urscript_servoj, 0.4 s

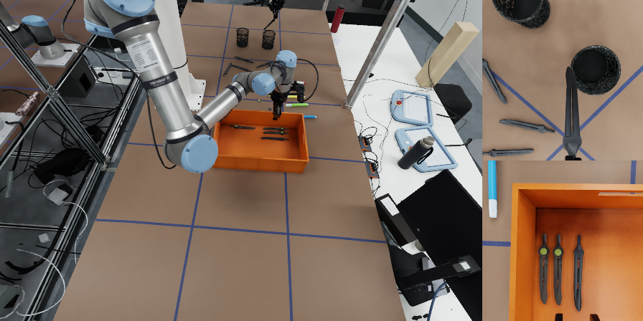R joints 51 -63 103 -95 124 49, 530 -295 168, 0 5 -100, 1 -100 -5, 30. L joints -70 -100 -109 -94 -139 -169, 534 484 252, 7 -18 -98, 77 63 -6, 5. Camera 394 -1140 1009, -1 56 -83, 100 6 3
servoj([0.8870, -1.1034, 1.7911, -1.6517, 2.1627, 0.8496]) # right
rq_move(166) # right
servoj([-1.2251, -1.7499, -1.8974, -1.6352, -2.4236, -2.9531]) # left
rq_move(240) # left

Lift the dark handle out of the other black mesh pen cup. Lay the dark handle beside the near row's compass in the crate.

servoj([0.9505, -1.2222, 1.9396, -1.2663, 2.4236, 1.1008]) # right
rq_move(168) # right
servoj([-1.0153, -1.8184, -2.0984, -1.6831, -2.3630, -2.1909]) # left
rq_move(255) # left
